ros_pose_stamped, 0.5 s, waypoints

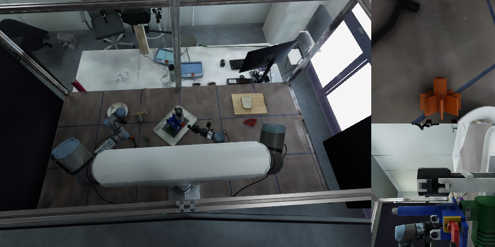R 466 -79 157, 46 89 0, 0 0 -100, 20. L 590 559 81, 17 34 -92, 40 83 38, 25. Camera -192 -6 1651, 42 -3 -91, -7 -100 0
right_pose: {position: {x: 0.4663, y: -0.0786, z: 0.1573}, orientation: {x: -0.686, y: 0.167, z: -0.169, w: 0.688}}
right_gripper: {position: 0.0197}
left_pose: {position: {x: 0.5905, y: 0.5589, z: 0.0815}, orientation: {x: 0.220, y: 0.956, z: 0.189, w: 0.048}}
left_gripper: {position: 0.0250}

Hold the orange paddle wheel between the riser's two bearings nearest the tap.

right_pose: {position: {x: 0.4666, y: -0.0795, z: 0.1569}, orientation: {x: -0.684, y: 0.168, z: -0.168, w: 0.690}}
right_gripper: {position: 0.0205}
left_pose: {position: {x: 0.5916, y: 0.5641, z: 0.0805}, orientation: {x: 0.227, y: 0.954, z: 0.189, w: 0.046}}
left_gripper: {position: 0.0243}
